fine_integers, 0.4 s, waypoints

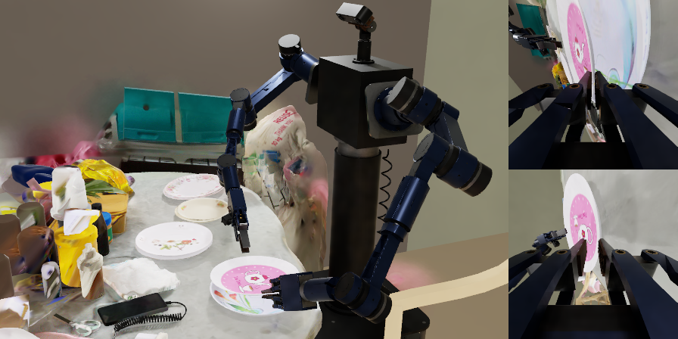R 443 251 69, 12 88 -47, -6 -46 -88, 16. L 473 508 66, 18 -85 -50, 7 52 -85, 4. Camera 935 1678 851, -32 -88 -34, -94 34 0
44341,25111,6885,-20521,1382,-812,1573,47323,50754,6639,-496,25642,-14544,356

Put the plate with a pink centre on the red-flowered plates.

44390,24916,6509,-20515,1370,-784,1728,47344,50773,6651,-503,25639,-14544,0
